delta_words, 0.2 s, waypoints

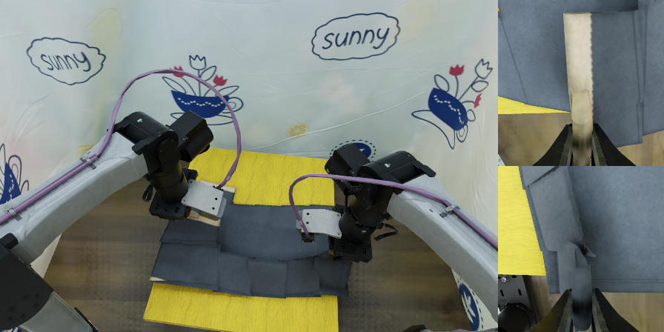R 169 622 254, -19 98 -10, 17 13 98, 12. L -137 603 339, 5 100 5, -20 6 -98, 11. Camera 807, 0 80 60, 100 0 0

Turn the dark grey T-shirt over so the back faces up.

R down 9 near 7 tipnear 6 ccw 3 tipleft 1 close 12 L right 8 down 44 away 19 tipnear 5 cw 6 tipright 3 close 11
